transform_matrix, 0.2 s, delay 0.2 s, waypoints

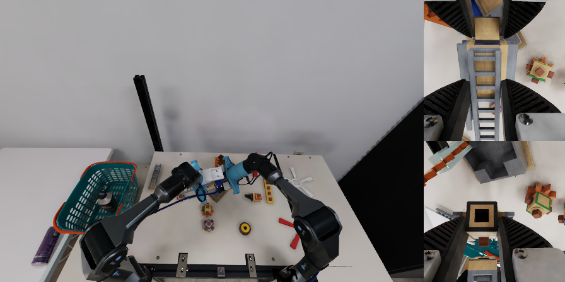R 342 -10 152, 16 56 -81, -89 -27 -36, 31. L 308 56 187, 42 -18 -89, -89 -28 -36, 31. Camera -87 36 853, 70 -2 -71, 1 -100 3
right matrix: 0.420 -0.893 0.161 0.342 -0.785 -0.268 0.559 -0.010 -0.456 -0.361 -0.813 0.152; gripper: 0.031
left matrix: 0.184 -0.889 0.420 0.308 -0.944 -0.278 -0.175 0.056 0.273 -0.365 -0.890 0.187; gripper: 0.031

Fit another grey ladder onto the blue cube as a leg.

right matrix: 0.424 -0.891 0.162 0.342 -0.783 -0.271 0.560 -0.010 -0.455 -0.364 -0.812 0.153; gripper: 0.000
left matrix: 0.188 -0.889 0.418 0.311 -0.946 -0.279 -0.168 0.056 0.266 -0.364 -0.893 0.177; gripper: 0.000
